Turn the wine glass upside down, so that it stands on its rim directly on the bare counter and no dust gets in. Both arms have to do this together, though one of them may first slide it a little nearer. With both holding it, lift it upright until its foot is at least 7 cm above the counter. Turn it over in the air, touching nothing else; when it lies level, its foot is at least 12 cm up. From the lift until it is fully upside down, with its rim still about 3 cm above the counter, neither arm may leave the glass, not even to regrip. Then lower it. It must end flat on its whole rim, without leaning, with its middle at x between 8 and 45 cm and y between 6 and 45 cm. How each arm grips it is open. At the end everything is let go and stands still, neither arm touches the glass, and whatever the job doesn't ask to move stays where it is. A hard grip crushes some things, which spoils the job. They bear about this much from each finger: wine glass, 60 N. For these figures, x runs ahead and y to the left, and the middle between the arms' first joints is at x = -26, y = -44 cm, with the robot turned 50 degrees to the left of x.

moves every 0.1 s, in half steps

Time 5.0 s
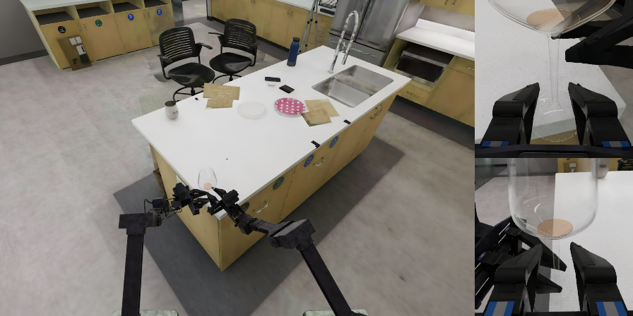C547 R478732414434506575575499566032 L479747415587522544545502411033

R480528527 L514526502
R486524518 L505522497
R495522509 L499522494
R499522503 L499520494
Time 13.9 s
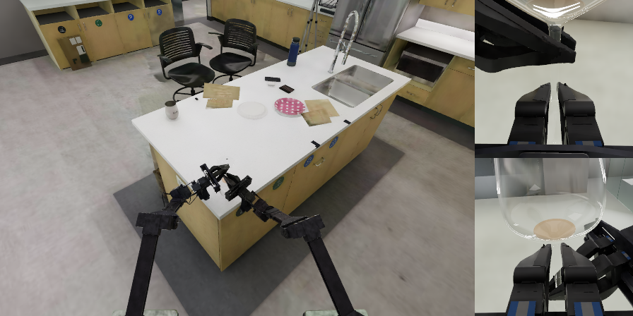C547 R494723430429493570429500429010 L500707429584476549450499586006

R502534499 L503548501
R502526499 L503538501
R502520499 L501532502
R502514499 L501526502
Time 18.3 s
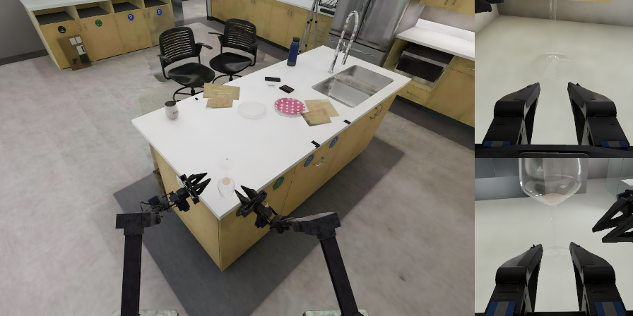C547 R511727412429493570429500429031 L478712417584478550449501586031

R512492501 L501496497
R508490503 L501496497
R508490503 L501496497
R508490503 L501496497
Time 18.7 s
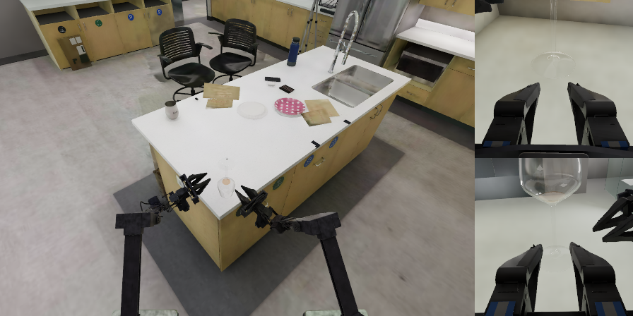C547 R512726412429493570429500429031 L478712417584478549449500586031

R507494501
R505496502
R503498501
hold
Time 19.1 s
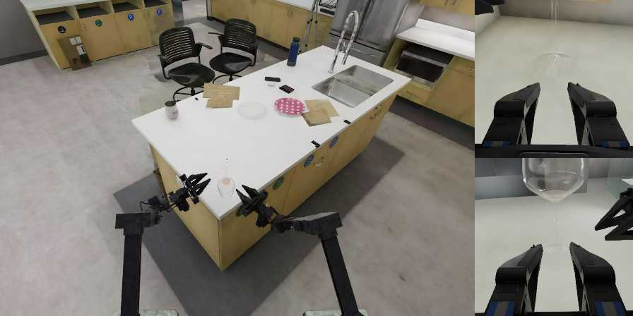C547 R513725412430493571429500429031 L479712416584478549450500586031

hold
hold
hold
hold
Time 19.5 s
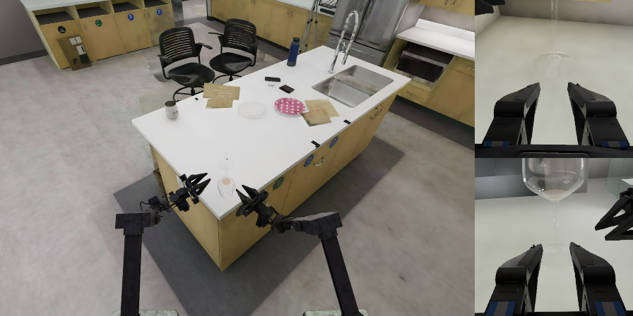C547 R513725412430493571429500429031 L479712416584478549450500586031

hold
hold
hold
hold
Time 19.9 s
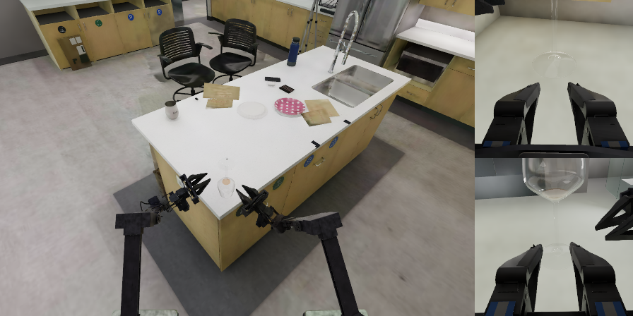C547 R513725412430493571429500429031 L479712416584478549450500586031

hold
hold
hold
hold
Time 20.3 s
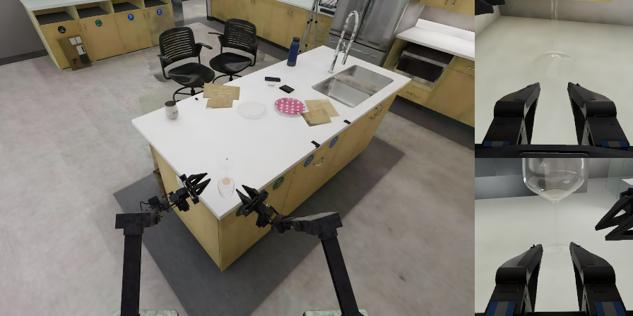C547 R513725412430493571429500429031 L479712416584478549450500586031

done
